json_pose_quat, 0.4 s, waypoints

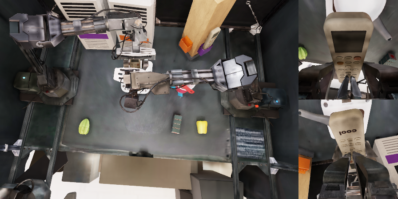R 11 54 217, 45 8 -89, 8 99 14, 0. L 23 59 192, -48 2 -88, 13 -99 -10, 45. Camera -266 -15 873, 26 1 -97, 7 -100 1
{"right": {"position": [0.011, 0.054, 0.217], "rotation": [0.228, 0.056, 0.970, 0.057], "gripper": 0.000}, "left": {"position": [0.023, 0.059, 0.192], "rotation": [0.031, -0.966, -0.075, 0.244], "gripper": 0.045}}

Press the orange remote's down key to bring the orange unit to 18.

{"right": {"position": [0.011, 0.057, 0.204], "rotation": [0.229, 0.061, 0.970, 0.061]}, "left": {"position": [0.023, 0.061, 0.190], "rotation": [0.033, -0.966, -0.072, 0.245], "gripper": 0.000}}
